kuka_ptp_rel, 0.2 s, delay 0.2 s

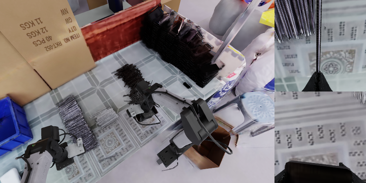R joints 1 86 54 -55 -24 -81, 253 -200 66, 4 40 -91, 99 -13 -1, 53. L joints -14 93 67 -65 0 81, 270 206 80, -1 1 -100, -99 11 1, 3. Camera 9 -16 861, 42 -30 -86, -57 -82 0

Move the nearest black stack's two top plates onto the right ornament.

R: PTP_REL {A1 0.03, A2 0.13, A3 0.16, A4 -0.10, A5 0.06, A6 0.35}
R: GRIP(12.9)
L: GRIP(0.0)
